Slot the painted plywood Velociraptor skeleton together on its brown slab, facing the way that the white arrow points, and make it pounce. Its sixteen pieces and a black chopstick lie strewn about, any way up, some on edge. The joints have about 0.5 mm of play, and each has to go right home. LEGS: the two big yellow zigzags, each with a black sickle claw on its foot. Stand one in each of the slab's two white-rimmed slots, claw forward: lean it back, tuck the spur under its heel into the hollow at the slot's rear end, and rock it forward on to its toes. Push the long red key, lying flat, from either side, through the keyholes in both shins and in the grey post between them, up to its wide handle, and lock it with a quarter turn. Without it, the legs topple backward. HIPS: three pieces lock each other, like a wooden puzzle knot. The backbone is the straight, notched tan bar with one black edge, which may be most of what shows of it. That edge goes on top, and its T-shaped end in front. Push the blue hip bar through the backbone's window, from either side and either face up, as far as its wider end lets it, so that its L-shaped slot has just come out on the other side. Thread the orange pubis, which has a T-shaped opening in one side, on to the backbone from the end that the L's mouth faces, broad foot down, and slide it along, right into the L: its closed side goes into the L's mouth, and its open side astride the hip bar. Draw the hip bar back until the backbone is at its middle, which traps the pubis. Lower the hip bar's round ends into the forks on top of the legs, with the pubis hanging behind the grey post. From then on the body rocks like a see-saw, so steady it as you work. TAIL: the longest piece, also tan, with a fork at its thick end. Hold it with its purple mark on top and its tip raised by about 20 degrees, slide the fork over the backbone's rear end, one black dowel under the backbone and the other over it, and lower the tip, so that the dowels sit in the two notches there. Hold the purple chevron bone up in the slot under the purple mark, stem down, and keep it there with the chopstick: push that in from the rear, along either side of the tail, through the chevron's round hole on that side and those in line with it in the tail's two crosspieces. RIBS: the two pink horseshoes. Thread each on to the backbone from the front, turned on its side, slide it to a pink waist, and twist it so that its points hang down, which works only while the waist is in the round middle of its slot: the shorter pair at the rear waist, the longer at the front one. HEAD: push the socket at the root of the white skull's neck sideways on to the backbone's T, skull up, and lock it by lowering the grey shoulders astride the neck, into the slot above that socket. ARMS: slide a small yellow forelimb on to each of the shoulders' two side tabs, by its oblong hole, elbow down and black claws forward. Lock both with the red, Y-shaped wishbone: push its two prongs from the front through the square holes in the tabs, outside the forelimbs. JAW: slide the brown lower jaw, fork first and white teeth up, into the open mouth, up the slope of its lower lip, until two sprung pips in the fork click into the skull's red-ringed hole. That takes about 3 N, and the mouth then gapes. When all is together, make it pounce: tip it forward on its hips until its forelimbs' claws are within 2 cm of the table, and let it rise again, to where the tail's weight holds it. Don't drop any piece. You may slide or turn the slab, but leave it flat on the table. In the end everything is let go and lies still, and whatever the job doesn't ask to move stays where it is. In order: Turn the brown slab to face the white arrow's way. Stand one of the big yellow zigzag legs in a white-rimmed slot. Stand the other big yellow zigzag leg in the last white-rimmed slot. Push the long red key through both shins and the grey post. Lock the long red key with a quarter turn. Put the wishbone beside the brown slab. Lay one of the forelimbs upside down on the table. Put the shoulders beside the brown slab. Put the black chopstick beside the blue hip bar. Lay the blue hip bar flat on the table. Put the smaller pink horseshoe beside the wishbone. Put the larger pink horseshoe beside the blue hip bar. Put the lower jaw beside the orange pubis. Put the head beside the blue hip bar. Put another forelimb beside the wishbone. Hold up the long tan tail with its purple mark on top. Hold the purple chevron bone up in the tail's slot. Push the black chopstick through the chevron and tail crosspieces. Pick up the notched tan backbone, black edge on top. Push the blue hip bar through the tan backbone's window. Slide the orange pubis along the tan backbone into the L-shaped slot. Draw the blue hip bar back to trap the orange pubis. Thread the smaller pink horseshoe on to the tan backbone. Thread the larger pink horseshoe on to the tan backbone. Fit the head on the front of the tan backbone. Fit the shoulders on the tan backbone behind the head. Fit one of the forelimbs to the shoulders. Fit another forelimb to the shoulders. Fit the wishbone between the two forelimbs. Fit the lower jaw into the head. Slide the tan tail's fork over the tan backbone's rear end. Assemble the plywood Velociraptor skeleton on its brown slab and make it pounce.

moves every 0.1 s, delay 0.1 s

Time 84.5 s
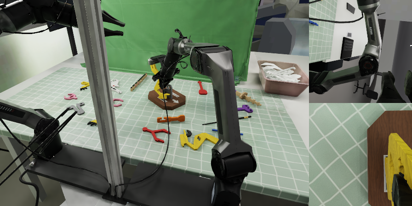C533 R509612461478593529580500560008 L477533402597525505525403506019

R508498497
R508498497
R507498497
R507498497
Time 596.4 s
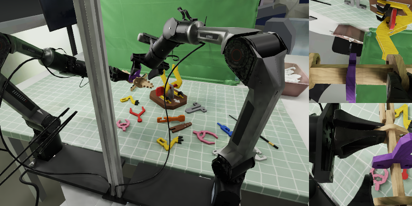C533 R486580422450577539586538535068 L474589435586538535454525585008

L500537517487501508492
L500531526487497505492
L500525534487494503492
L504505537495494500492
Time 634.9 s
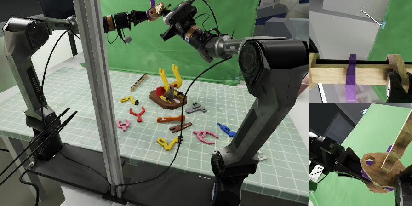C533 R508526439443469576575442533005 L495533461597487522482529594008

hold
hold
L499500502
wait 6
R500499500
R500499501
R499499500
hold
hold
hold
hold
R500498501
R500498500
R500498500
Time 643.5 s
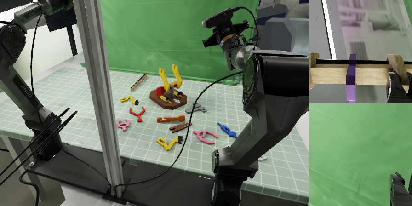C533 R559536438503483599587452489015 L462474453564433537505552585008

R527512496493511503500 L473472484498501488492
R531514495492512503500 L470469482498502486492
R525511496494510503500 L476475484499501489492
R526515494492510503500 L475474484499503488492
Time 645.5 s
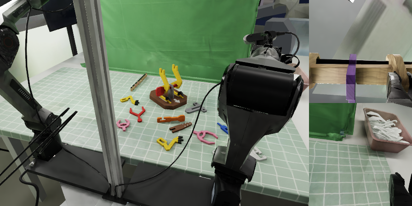C533 R597566413548541578587472460015 L438456448531415542570550551008

R495530472489504518500 L499531536481511491492
R488530474490501520500 L500535540480510491492
R487521482493499516500 L502528533484507494492
R482516487495497515500 L503529533485506495492
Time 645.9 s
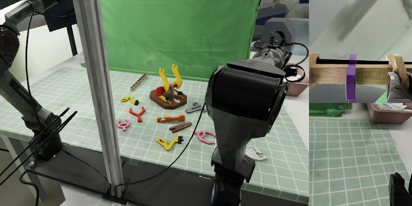C533 R596575404544557570589484457015 L437464457528420553580550533008

R478513489497496516500 L504531533485506496492
R478511491498496514500 L504530531486506496492
R484507495499496510500 L507532534485504498492
R491504498499497505500 L508534535484503499492
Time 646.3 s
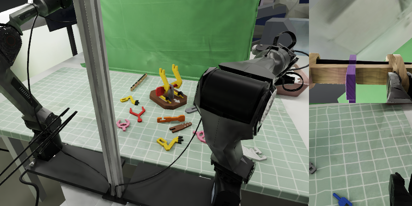C533 R591579400533564569591497459015 L438472466527427563585548519008

R495502500499498502500 L509536536484502500492
R496501501 L507529528488502501492
R497501501 L507530527488501502492
R497501500 L506532527487501502492
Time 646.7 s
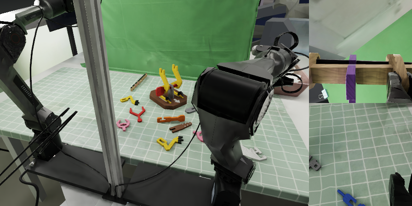C533 R590579400531565569592499460015 L440482476528437573587549509008

R497501500 L506536530485500503492
R497500501 L505530525488500502492
L504532524487500502492
L503535524487500502492
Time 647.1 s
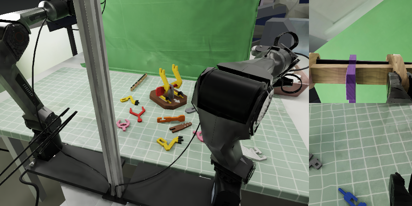C533 R589580400530566569592500460015 L442492484530449580586550500008

L503539527485500502492
L502531521488500502492
L501533520488500502492
L500535520487499502492
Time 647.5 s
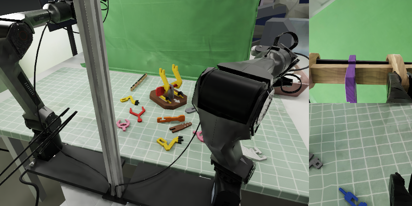C533 R589580400530566569592500461015 L444502491531461587586550491008

L500539522486499503492
L500532518489499503492
L499533517488499502492
L498536516488499502492
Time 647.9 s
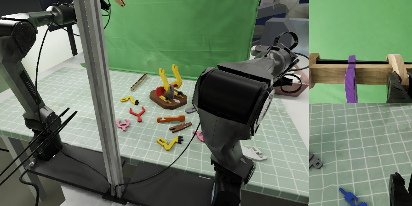C533 R589580400530566569592500461015 L444513496531475591586548484008

L498541518486499502492
L497532514489499502492
L497533513489498503492
L496535512488498503492
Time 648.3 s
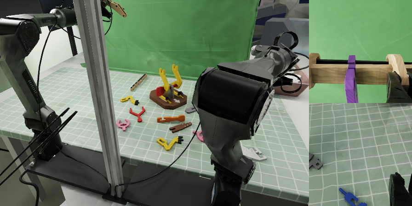C533 R589580400530566569592500461015 L445525501531488594587544477008

L496541513486498503492
L496532510490499503492
L495534509489498502492
L495536509488498502492
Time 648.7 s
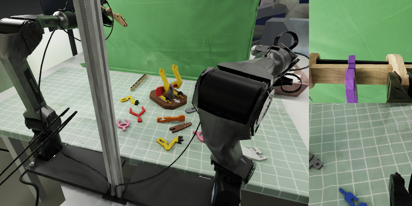C533 R589580400530566569592500461015 L445536504530502595586541472008

L495541510486498503492
L494546509485498502492
L492548507484497502492
L492547505484497502492
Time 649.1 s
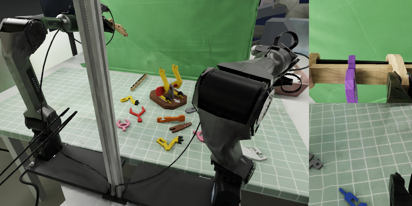C533 R589580400530566569592500461015 L444550506529517594587537467008

L491546503484497501492
L491546502484496501492
L490544501485496502492
L490545499485496502492
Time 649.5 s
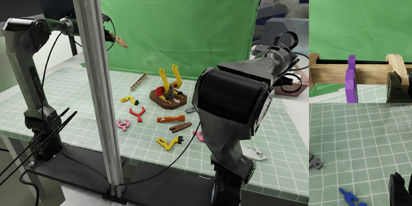C533 R589580400530566569592500461015 L443565507526535590588529463008

L489545497484497503492
L489543497485497503492
L488543494484497503492
L488544492484496503492
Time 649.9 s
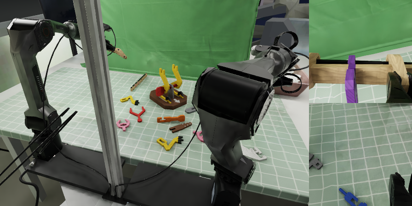C533 R589580400530566569592500461015 L441579505523551583589523461008

L488541491485496502492
L487541490484495502492
L486542488484496503492
L487539488485496503492
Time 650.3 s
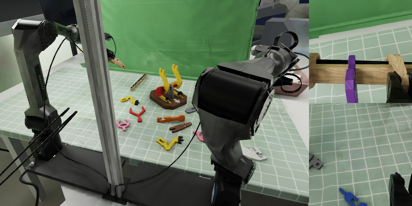C533 R589580400530566569592500461015 L439593502519565573591516462008

L486539485484495503492
L485540483483495503492
L485536484485495503492
L485534483486496504492
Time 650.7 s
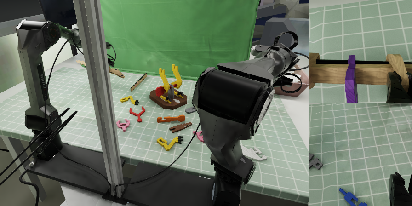C533 R589580400530566569592500461015 L436605497515578561593510465008

L486529484487496504492
L486526486488496504492
L486522488490497504492
L488516491493498503492
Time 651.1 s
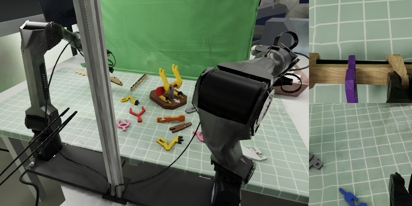C533 R589580400530566569592500461015 L434614492511586550595506468008

L490514494496499503492
L491513497497500503492
L492513498498500503492
L493511499
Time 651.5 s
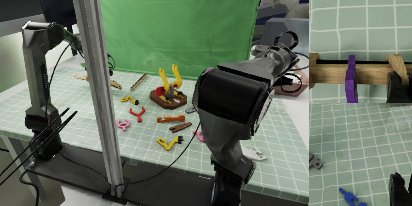C533 R589580400530566569592500461015 L432618490509589546595505470008

L493510500
L493510501
L494508502
L494505502
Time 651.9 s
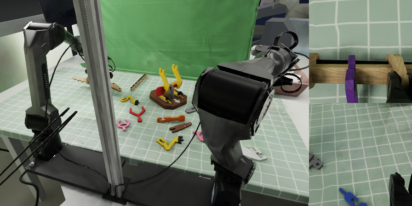C533 R589580400530566569592500461015 L432621489509589544595505471008

L494503502
L494502502
L494502502
L495501501
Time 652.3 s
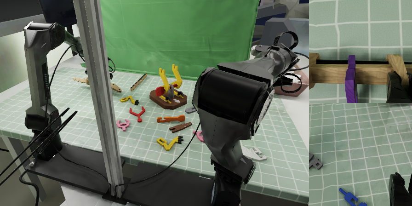C533 R589580400530566569592500461015 L432622489508589545595506470008

L497501500
L498500500
hold
hold
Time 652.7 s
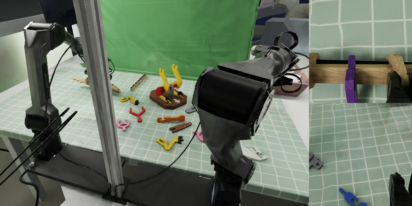C533 R589580400530566569592500461015 L430622490507589545595507470008

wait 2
L501502500
L500505500
L500507500
L500508500
L500507500
L500506500
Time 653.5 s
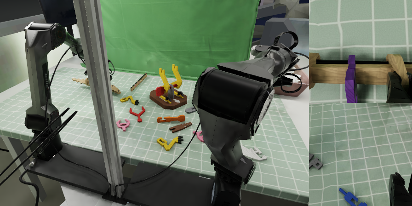C533 R589580400530566569592500461015 L430624490507589545595507470008

L500505500
L500506500499499500492
L500504500
L500503500
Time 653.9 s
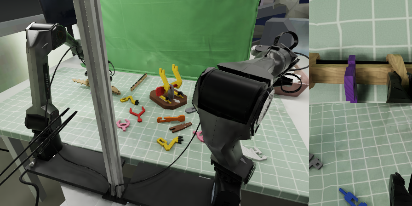C533 R589580400530566569592500461015 L430625490507589546595508469008

L500503499
L500503499
L500503499
L500503499
L500503499
L500503499
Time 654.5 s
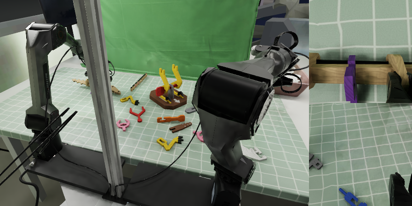C533 R589580400530566569592500461015 L430625490507589546595508470008

L500503499
L500502499
L500500500
hold
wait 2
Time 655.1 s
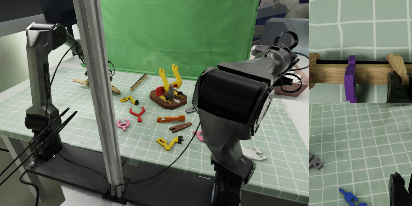C533 R589580400530566569592500461015 L430625490507589546595508470008

hold
L500500499500500500514
L500500499500500500511
L500500499500500500509
hold
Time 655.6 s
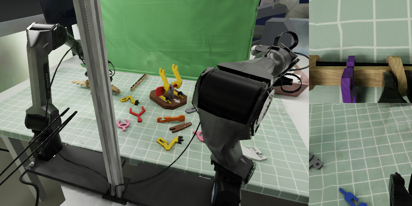C533 R589580400530566569592500461015 L430625490507589545595508470018

hold
hold
hold
hold
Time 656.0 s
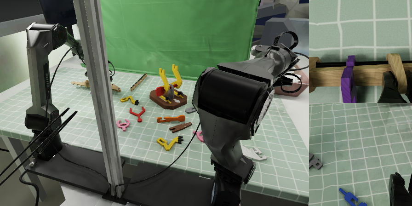C533 R589580400530566569592500461015 L430626490507589545595507470018

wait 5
L500488496
L499477491
L502469489499500500513
L506467490498501500513
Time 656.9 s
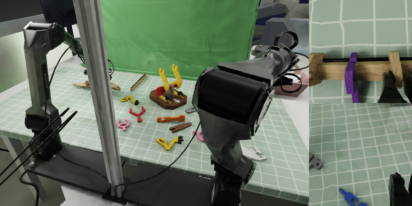C533 R589580400530566569592500461015 L430621489507589546595508471021

L520473497498502499507
L533477504498502498500
L538482506497502498500
L540494508496502498500
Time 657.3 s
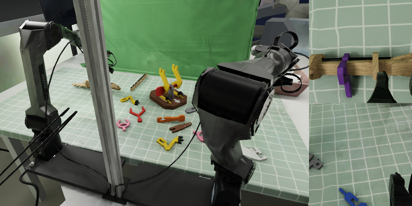C533 R589580400530566569592500461015 L436612488508589544595507469030

L541507508495502498500
L539513508495502498500
L540516507496502498500
L540516507496501499500
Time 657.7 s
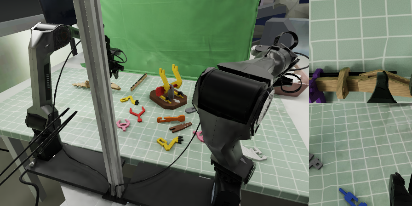C533 R589580400530566569592500461015 L448612491511591541594504466030

L538516506497501499500
L527512504497501499500
L521511502
L519509502498501500500
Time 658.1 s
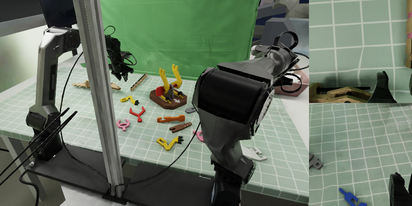C533 R589580400530566569592500461015 L459617492512592538594502465030

L520509501
L518509501
L514508501498501500500
L512507501
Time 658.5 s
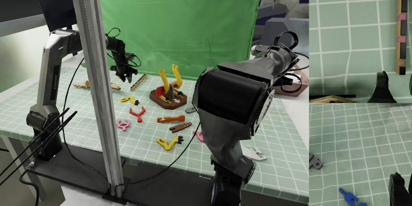C533 R589580400530566569592500461015 L464619492513592537594501465030

L511506501
L511506500
L511506500
L510506500499501500500
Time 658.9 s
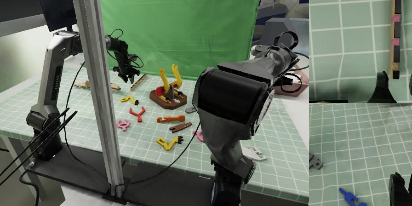C533 R589580400530566569592500461015 L467620492513592536593500464030

L507504500
L504503500
L503502500
L503502501
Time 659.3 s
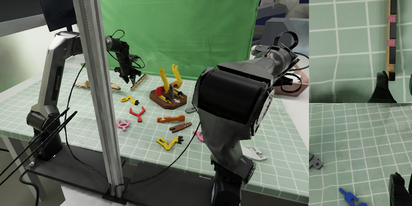C533 R589580400530566569592500461015 L468621492513593535593500464030

L503502501
L503502501
L502503500
L502502499
hold
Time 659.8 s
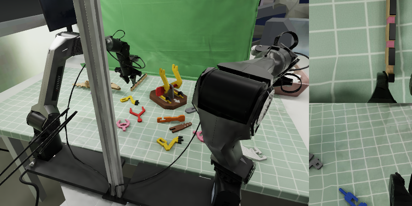C533 R589580400530566569592500461015 L469622492513593535593500464030

hold
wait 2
L500509504499500499500
L501517506
L500516506
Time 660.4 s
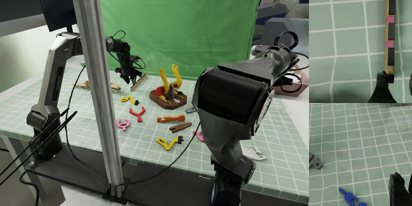C533 R589580400530566569592500461015 L469623492513593534593500463030

L502515507
L502511509501499497500
L502510510501499497500
L501509509501499497500
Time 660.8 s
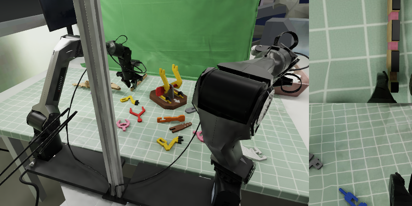C533 R589580400530566569592500461015 L470629493513594533593500463030

L500506508
L500505507
L500505507
L500506506
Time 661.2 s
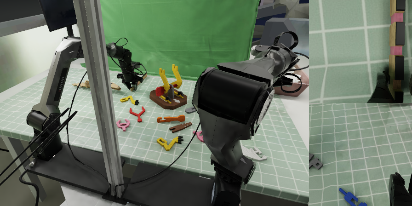C533 R589580400530566569592500461015 L471632494514594532593499463030

L500507506
L499504506
L499502505
L498500504
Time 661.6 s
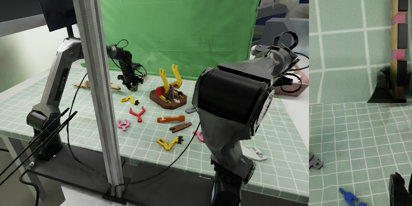C533 R589580400530566569592500461015 L471634495514593533593499463030

L498500504
L498500504
L498500504
L499500503
hold
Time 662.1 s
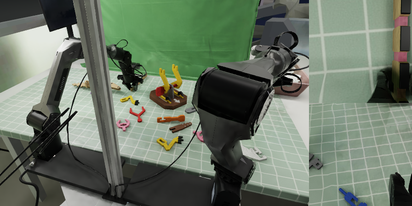C533 R589580400530566569592500461015 L471634496515593533593499463030

hold
hold
hold
L499501500500500500469
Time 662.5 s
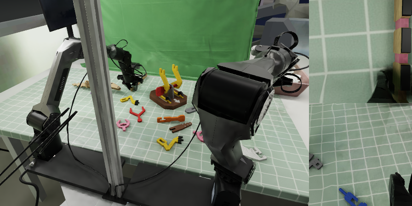C533 R589580400530566569592500461015 L471634496515593534593498464030

L499501500500500500469
L499501499499500500483
L500501499499500500493
L500501499499500500492
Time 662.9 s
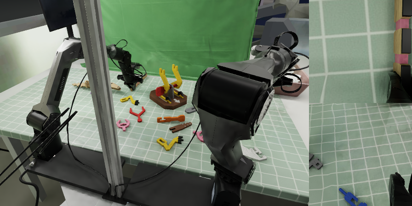C533 R589580400530566569592500461015 L471633496515593534593498464008

L500501499500500501492
hold
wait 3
R488490514506498505524 L500487499
R476479528511497510524 L500474498
